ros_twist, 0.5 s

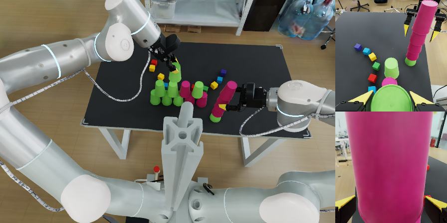R 449 -177 188, 24 90 -36, 97 -26 0, 84. L 528 53 300, 2 -57 -82, -100 -6 2, 46. Camera -90 49 962, 50 3 -86, 6 -100 0

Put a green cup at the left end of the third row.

right_twist: {linear: {x: 0.000, y: 0.000, z: 0.000}, angular: {x: 0.00, y: 0.00, z: 0.00}}
right_gripper: {position: 0.085}
left_twist: {linear: {x: 0.017, y: 0.051, z: -0.056}, angular: {x: -0.02, y: 0.01, z: 0.00}}
left_gripper: {position: 0.040}
